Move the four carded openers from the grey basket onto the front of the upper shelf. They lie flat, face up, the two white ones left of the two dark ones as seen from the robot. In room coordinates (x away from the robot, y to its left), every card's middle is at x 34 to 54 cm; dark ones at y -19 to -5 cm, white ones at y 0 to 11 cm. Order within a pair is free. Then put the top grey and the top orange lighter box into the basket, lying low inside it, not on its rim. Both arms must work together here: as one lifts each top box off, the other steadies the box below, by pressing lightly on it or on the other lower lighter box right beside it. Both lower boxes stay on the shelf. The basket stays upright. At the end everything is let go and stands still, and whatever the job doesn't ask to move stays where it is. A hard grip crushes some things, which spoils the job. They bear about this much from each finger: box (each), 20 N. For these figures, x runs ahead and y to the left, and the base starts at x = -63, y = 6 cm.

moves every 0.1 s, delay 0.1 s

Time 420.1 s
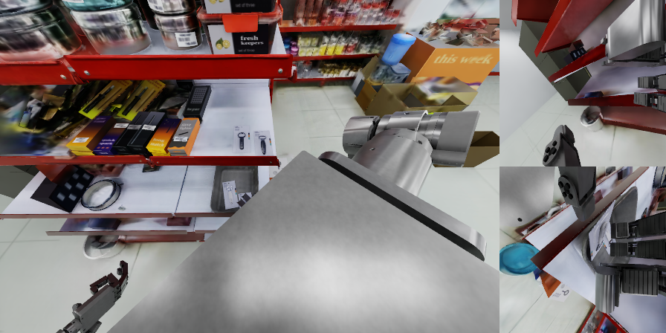C554 R494681314470589534525542413038e582628295 L334707243408528528534521592129e379610181 E455555

R500502502
R499502502
R499501502
R500501502
R500502502
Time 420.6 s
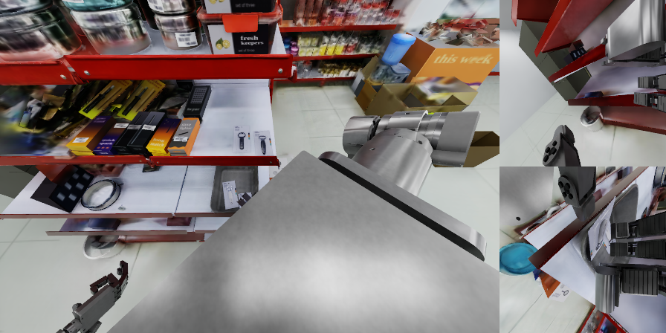C554 R494681315470589534525542413038e581629295 L334707243408528528534521592129e379610181 E455555

R500502502
R500501502
R500501502
hold
hold
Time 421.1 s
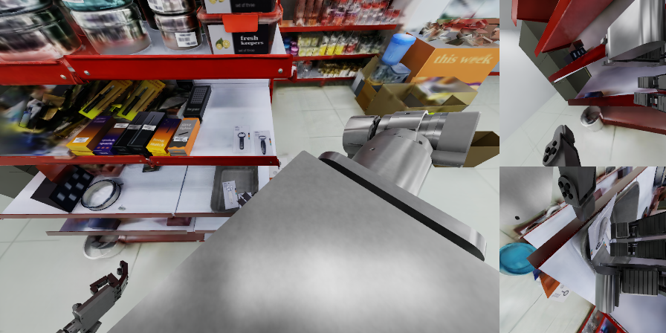C554 R494682316470589534525542413038e581629296 L334707243408528528534521592129e379610181 E455555

hold
hold
R500500501500500500461
R500499501500500500461
R500499502
R500499503
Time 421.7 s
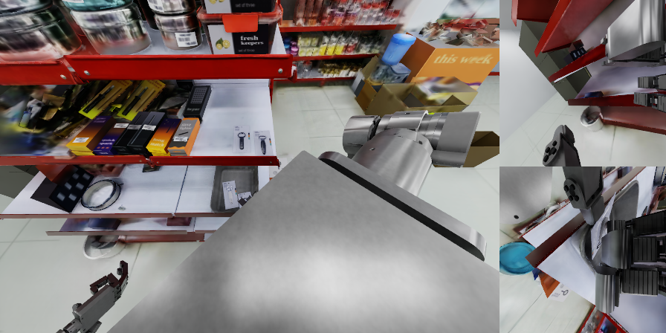C554 R494682317470589534525542413000e582629296 L334707243408528528534521592129e379610181 E455555

R500498503
R500497503
R500494502
R500492502
R501490502 L499497500
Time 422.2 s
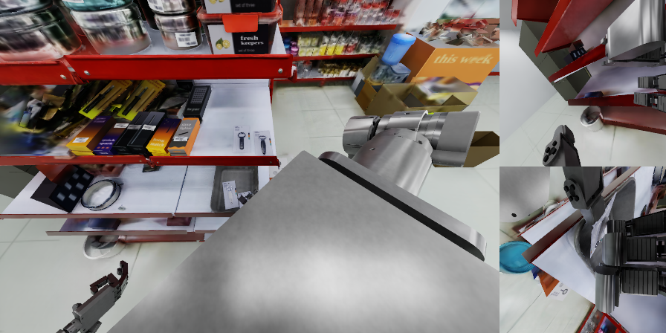C554 R494679319470589534525542413000e584628297 L334707243408528528534522592129e379609180 E455555

R501488501 L500494500
R500487500 L500493500
R500484501 L500491500
R500485501 L500491500
R500486500 L500491500
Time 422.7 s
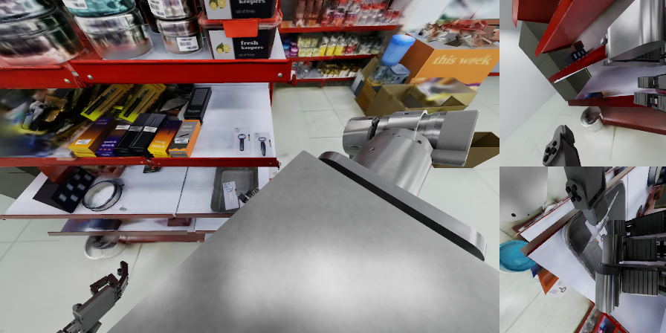C554 R503678323470589534524542413000e596630302 L342710247408528528535521591129e387612185 E455555

R500485500 L500491500
R500487501 L500492500
R501487500 L500491500
R501486499 L500489500
R500486498 L500488500
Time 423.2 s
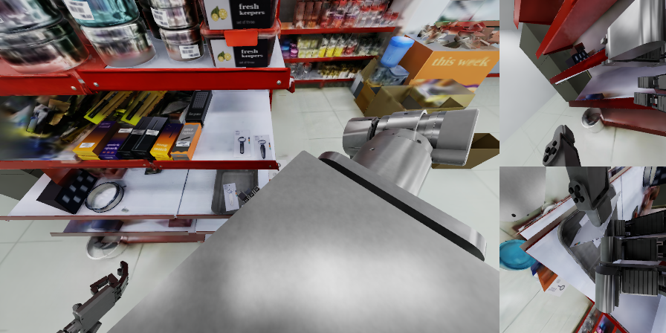C555 R498675320470589535524542413000e593629298 L337709244408528529535521591129e381612182 E455555

R500485498 L500489500
R500485498e505486494 L500489500
R500486498e504486494 L500489500
R500485498 L500489500
R500485498 L500489500
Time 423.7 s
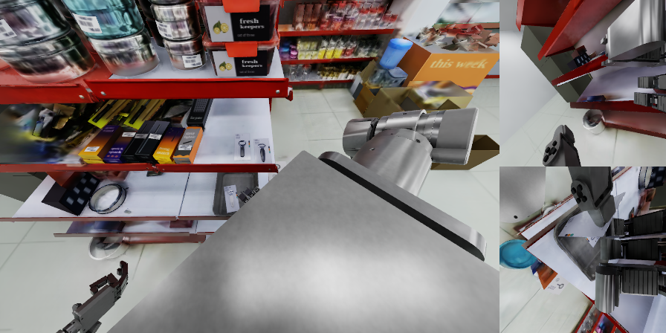C554 R499671323471589534524542412000e595626300 L338707249409528529535521591129e382609187 E455555

R500485498 L500488500
R500485498 L500488500
R500485498 L500489500
R500486498 L500489500
R499486499 L500490500
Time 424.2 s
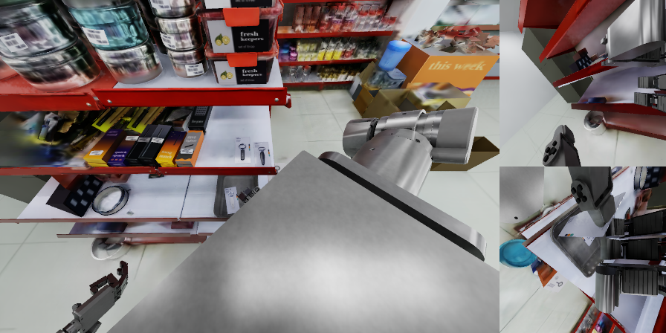C554 R493670315470589534525542413000e590627295 L332708240408528528534521592129e378610178 E455555

R497486499 L500491500
R497486499 L500491500
R497485500 L500491500
R497485500 L500491500
R496486499500501500500 L500491500
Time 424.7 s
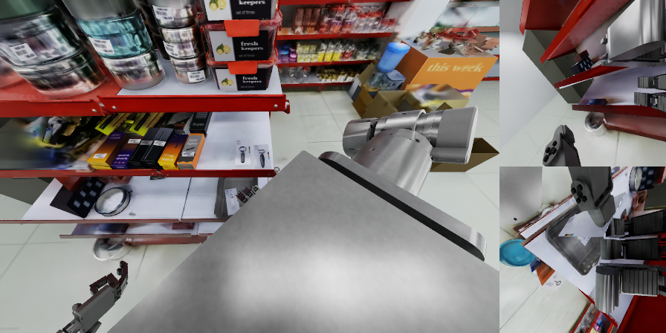C555 R494672317470589534525542413000e593631297 L335712242408528527534521592129e380615180 E455555

R496486499e499490493 L500491500
R497487499 L500492500
R497487499501501499500 L500492500
R497487500 L500492500
R497485499 L500491500
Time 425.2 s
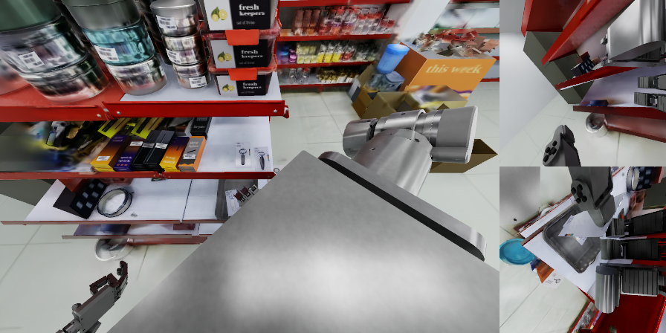C554 R493663319472589535524542413000e594625297 L335706246408528528534521591129e380608184 E455555

R497485499 L500491500
R496486499 L500491500
R496486499 L500491500
R497485500 L500491500
R498488500500501500500 L501492500
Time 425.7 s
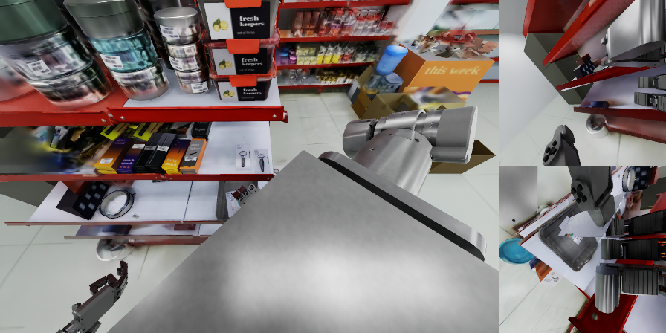C554 R492660320472589536524543413000e594625297 L336706247408528528534521591129e382608185 E455555

R497488499 L500492500
R496486499 L500492500
R497485500501501499500 L500491500
R497485499 L500491499
R496486499 L500491500
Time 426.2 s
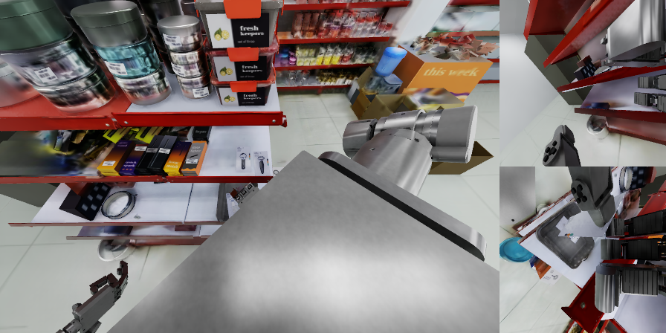C555 R489659314473589536524543413000e593626291 L336707239408528527533521592129e382609177 E455555

R496486500 L500491500
R497485499 L500491500
R498487499e501491493 L500492500
R497488500e500491492 L500492500
R496486499501501499500 L500492500
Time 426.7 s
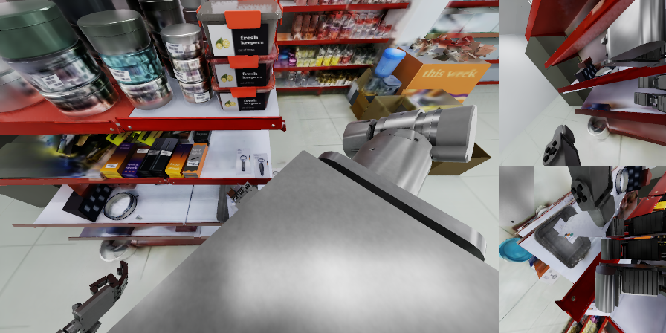C555 R491660317473589536523543413000e596630292 L339711245408528528534521592129e384613183 E455555

R497485499 L500491500
R497486499 L500491500
R496485499 L500491500
R496485499 L500491500
R497486500500501500500 L500491500
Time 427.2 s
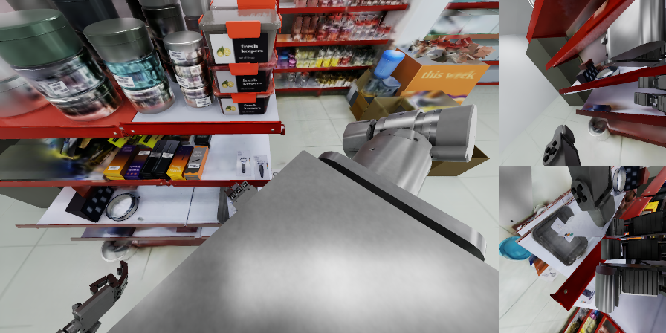C554 R487653319474589538522543413000e593626292 L337707247408528528534521592129e382609185 E455555

R498488500 L500492500
R497487499 L500492500
R496486499 L499492500
R496486499500501499500 L500491500
R497486500 L500491500
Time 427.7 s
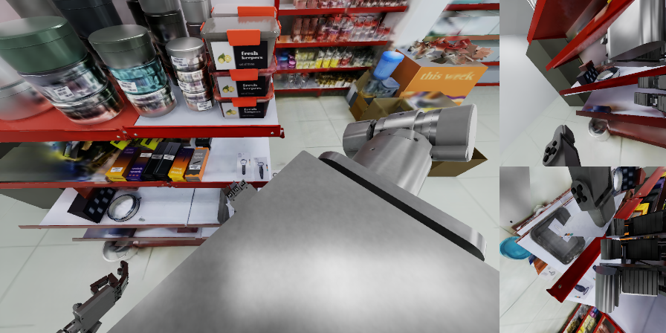C554 R485651318475589538522544413000e592627290 L337708246408528528534521591129e382611184 E455555

R497485500 L500491500
R497486499 L500491499
R497485499 L500491500
R497487500501501500500 L500492500
R497489500 L500496500
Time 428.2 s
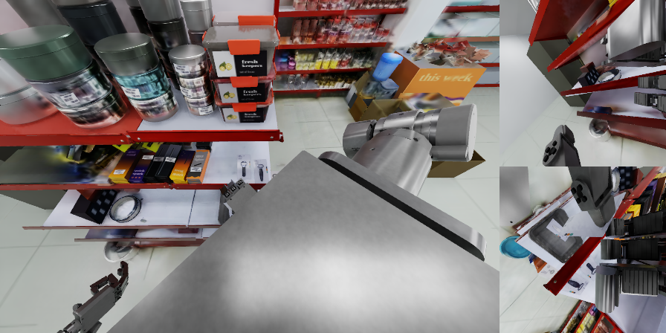C555 R484647316476589539521544412000e591625286 L337707245408528528535521591129e382609183 E455555

R498490499
R498491499
R498491500
R498492500
R498493500
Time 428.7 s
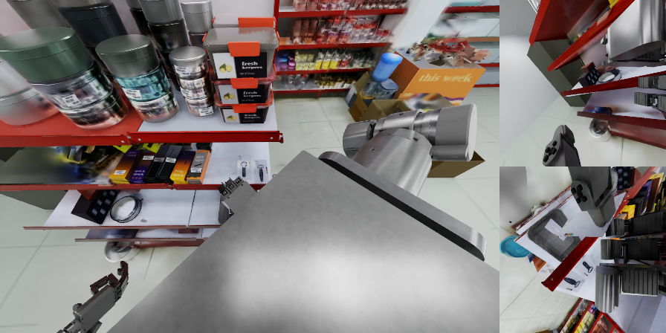C555 R483643315476589539520544413000e590625284 L337707245408528528535521591129e382610183 E455555

R499493500
R499494500e500497492
R499495499500501499500e500497492
R499495499
R499496500
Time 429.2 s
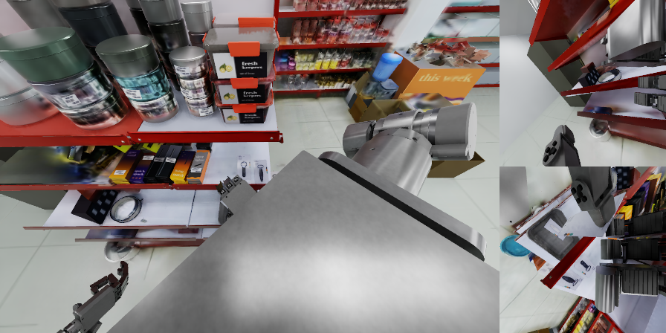C555 R482641315477589540520544413000e590625282 L337707245408528528535521591129e382610183 E455555

R499496500
R499496500
R499496500
R500497500
R500497500
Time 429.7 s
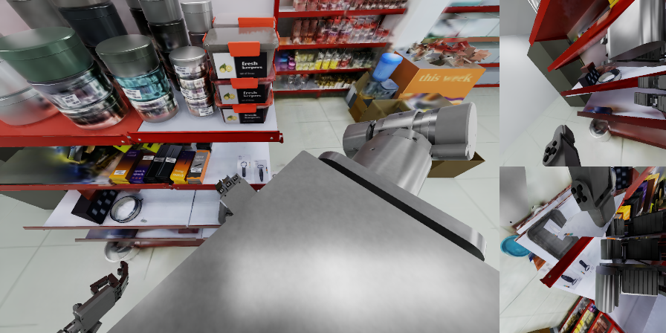C555 R481639315477589540520544412000e590625281 L337707245408528528535521591129e382610183 E455555

R499497500
R499497500
R500497500
R500497500
R500497500
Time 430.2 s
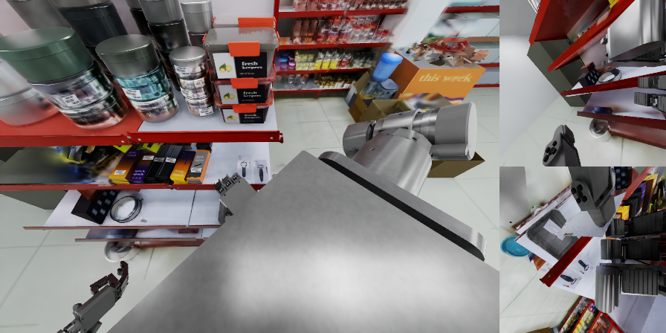C555 R481637315477589540520544412000e590625281 L337707245408528528535521591129e382610183 E455555

R500497500
R499497500
R499497500
R500498500
hold
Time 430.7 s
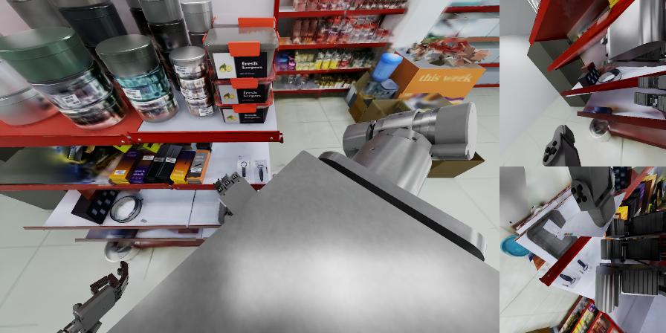C555 R481636315477589540520544412000e589625281 L337707245408528528535521591129e382610183 E455555

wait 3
R494497501503500500500
R489494501506499499500
R488493501506499499500
R487494501506499500500
R487494501506499500500
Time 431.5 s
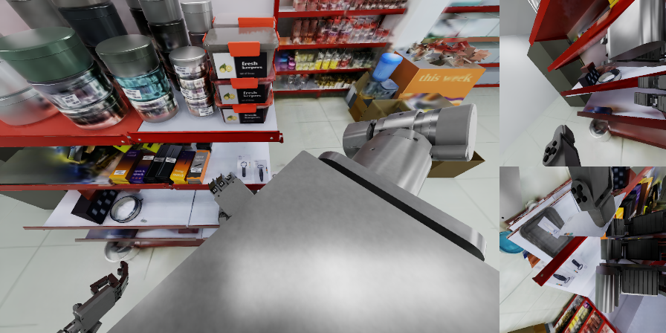C555 R476634315478586546521550416000e586626281 L337707245408528528535521591129e382610183 E455555

R488494501506499499500
R488494501506499499500
R488494501506499500500
R487494502506499500500
R487494502506499499500
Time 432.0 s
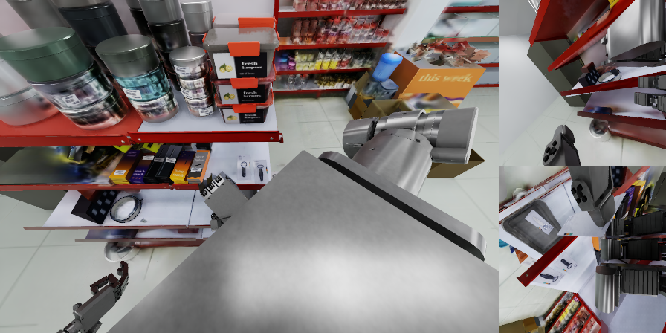C555 R470631315477581555524559423000e579627284 L337707245408528528535521591129e382610183 E455555

R487493501506499499500
R488493501506499500500e487503513
R488494501506499500500e487503515
R488494501506499499500
R487494501506499499500
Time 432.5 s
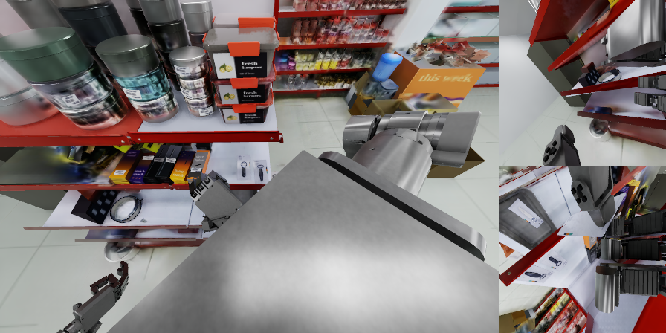C555 R463629316478574564526567431000e573629288 L337707245408528528535521591129e382610183 E455555

R487494501505499500500
R487493501506499500500
R488493501506499499500e488501513
R494497507503499500500e493501515
R498500513
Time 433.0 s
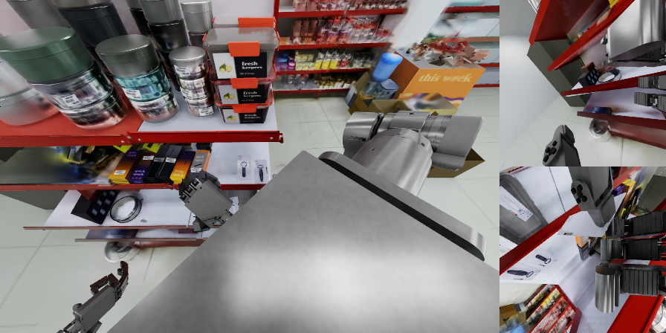C555 R456626317477567570528574439000e566629292 L337707245408528528535521591129e382610183 E455555

R500501514501501500500
R500501513
R499500512500501501500
R499500512
R500500513501500501500
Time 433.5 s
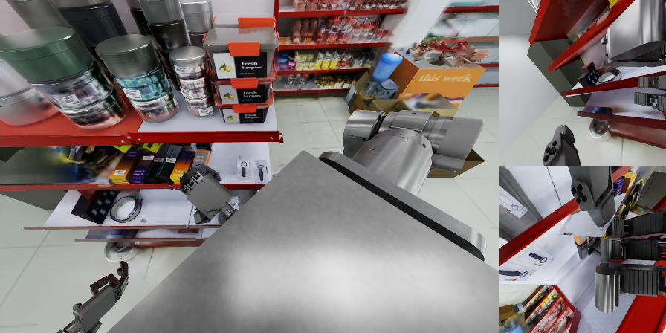C555 R456626324477566571527575439000e566630297 L337707245408528528535521591129e382610183 E455555

R500501514
R499501514501501501500
R500501511
R500503510
R500506511499501500500
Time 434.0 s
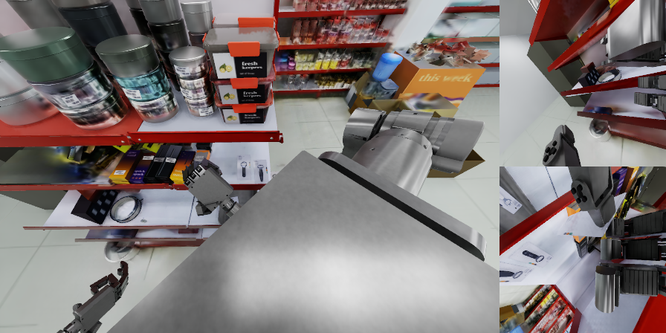C555 R456627330477565572525576440000e566630301 L337707245408528528535521591129e382610183 E455555

R500507512
R500507511499501501500e496499512
R501507510e496499511
R500507511
R500507512499501501500
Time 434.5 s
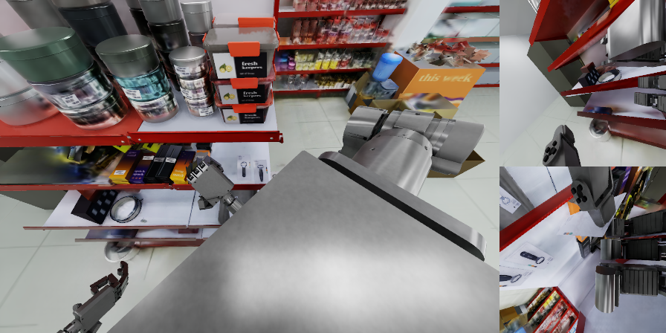C555 R456632336477566571524575438000e564630306 L337707245408528528535521591129e382610183 E455555

R500507512
R500507511
R501506510499501500500
R501503511
R500500513498501501500
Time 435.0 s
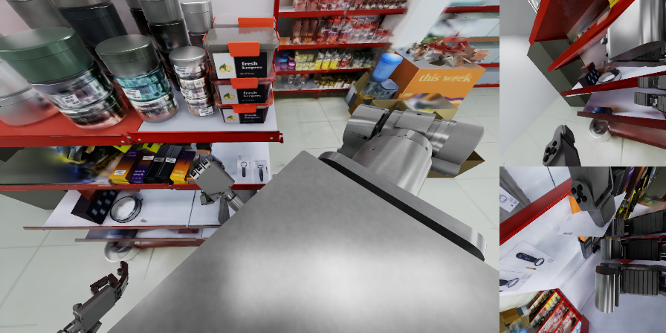C555 R456635342478567571522574436000e563629309 L337707245408528528535521591129e382610183 E455555

R500499514
R500499514499501501500
R500500514498501501500
R500499514
R500499514499501501500
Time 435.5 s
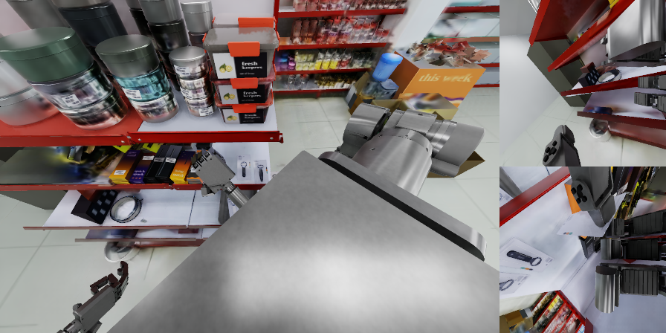C555 R456635350478569569520572434000e563629312 L337707245408528528535521591129e382610183 E455555

R500500513
R500500513498501501500
R500499514
R500499514499501500500
R500499514498501501500
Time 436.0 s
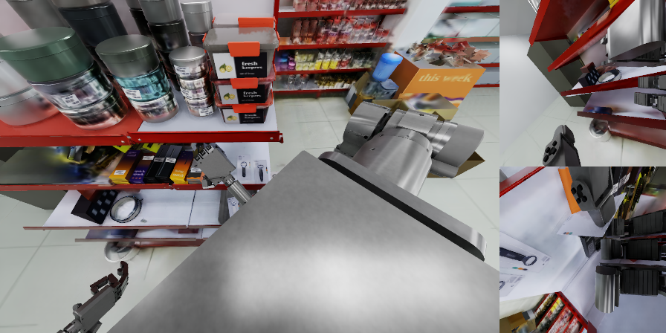C555 R456636357478571567517571431000e563628315 L337707245408528528535521591129e382610183 E455555

R500499514
R500500514499501500500
R500500514498501500500
R500499513
R500499513499501501500
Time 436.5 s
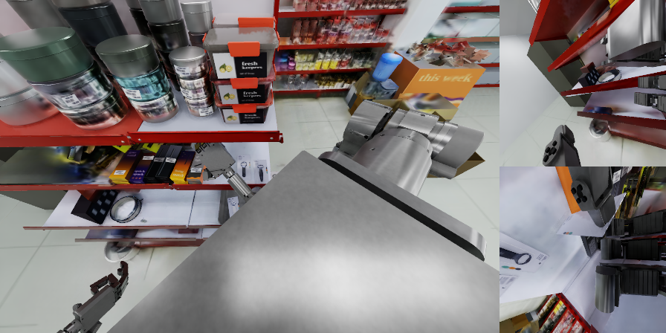C555 R456636365478573565516569429000e563628318 L337707245408528528535521591129e382610183 E455555

R500499514498501501500
R500499514498501501500
R500499514
R500499514499501501500
R500499514498502501500
